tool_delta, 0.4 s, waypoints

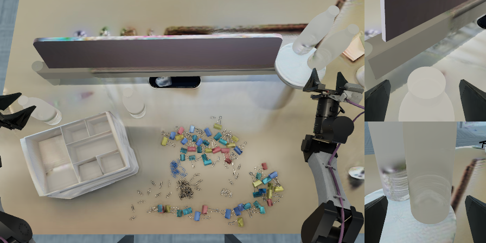R 466 752 346, 16 -24 96, 99 1 -17, 76. L -506 798 265, 64 1 77, 77 0 -64, 66. Camera 1002, 1 97 24, 100 -1 0

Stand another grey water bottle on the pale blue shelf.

R466507555500498500501 L500500500500500500499
